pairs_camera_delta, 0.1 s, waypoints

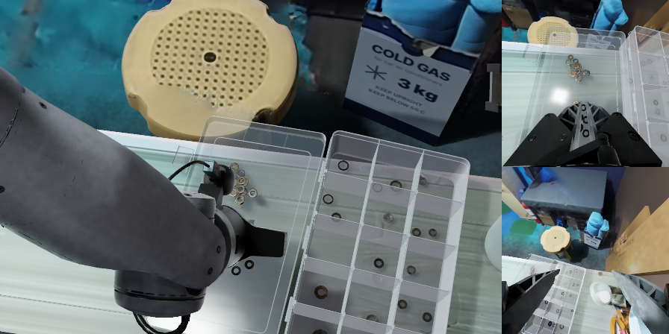R 254 -70 621, 1 -15 99, 100 0 -1, 82. L -15 81 839, 21 4 98, 97 9 -21, 6. Camera 826, 0 -42 -91

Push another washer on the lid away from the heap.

L: position x=-2 y=-8 z=+4 rotation rx=+0.0 ry=+0.0 rz=-0.5 grip=-1
